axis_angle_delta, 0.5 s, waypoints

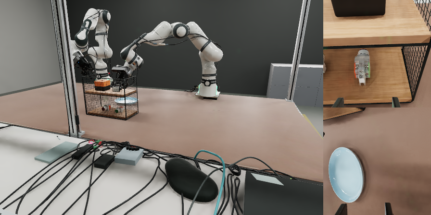R 379 -337 200, 2 65 -76, -2 -76 -65, 45. L 489 -62 115, 81 -4 -58, -5 -100 -1, 56. Camera 1808 819 468, -89 -35 -29, -36 93 0

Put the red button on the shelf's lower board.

right position: -0.1 0.0 0.1; rotation: -0.20 -0.26 -0.94 0.3; gripper: 4.5
left position: -6.7 2.0 3.2; rotation: -0.12 0.26 0.96 2.6; gripper: 5.6
